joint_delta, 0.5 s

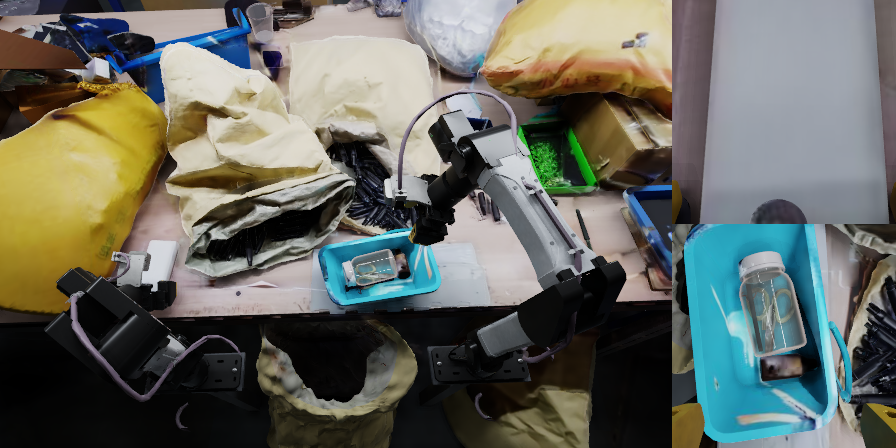R joints 19 84 89 -86 -24 -69, 234 -159 243, 1 44 -90, 100 0 1, 68. L joints 54 76 23 -15 30 53, 204 451 17, 59 -3 -80, -7 -100 -1, 93. Camera -163 -10 926, 50 0 -87, -3 -100 -2

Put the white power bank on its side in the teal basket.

R499510503500492493499 L493509500500496490501
